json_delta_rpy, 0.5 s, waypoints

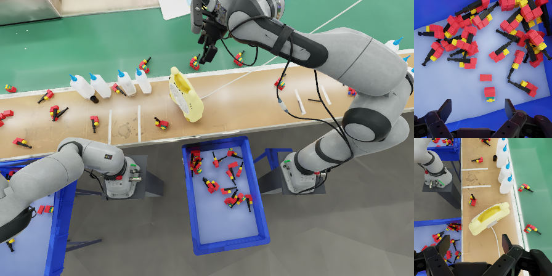R 335 34 523, -2 42 -91, 100 3 -1, 89. L -203 990 63, -5 1 -100, 96 -26 -5, 90. Camera -221 25 1179, 32 -1 -95, -3 -100 0

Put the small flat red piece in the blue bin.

{"right": {"position": {"x": -0.2, "y": 0.3, "z": 0.0}, "rotation": {"roll": 0.1, "pitch": 0.0, "yaw": 0.0}, "grip": 1.00}, "left": {"position": {"x": 7.8, "y": -1.1, "z": -1.1}, "rotation": {"roll": -0.4, "pitch": -2.5, "yaw": 0.2}}}
